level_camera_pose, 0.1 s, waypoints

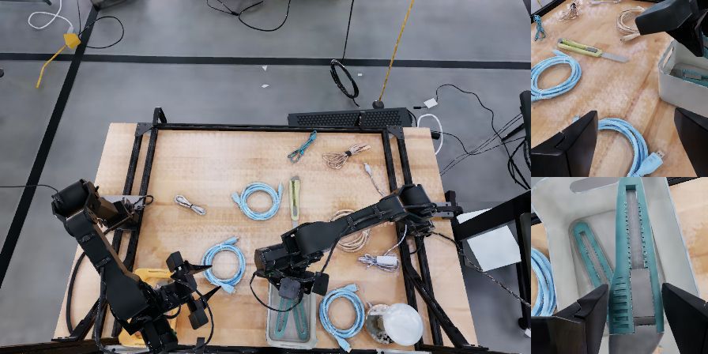R 66 913 76, -9 88 -47, -97 4 26, 35. L -132 848 103, 75 51 43, 47 5 -88, 49. Camera 1033, 0 91 41, 100 0 0
R516728269491588453403504526035 L467712276575551543547505412049

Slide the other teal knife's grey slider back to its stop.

R516734269492591459403504526000 L467712276574552542547506412050
